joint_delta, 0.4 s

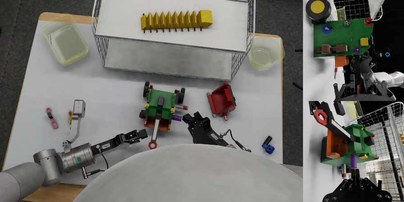R joints 38 40 -110 -82 -11 4 -40, 368 -32 90, 65 70 -29, 46 -5 89, 0. L joints -16 33 76 -48 -109 14 -67, 312 84 87, 44 -90 3, -5 0 100, 19. Camera 96 34 1021, 32 4 -95, 11 -99 0

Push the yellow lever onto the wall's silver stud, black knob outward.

R500512498497497492498500 L501500499500501501500499
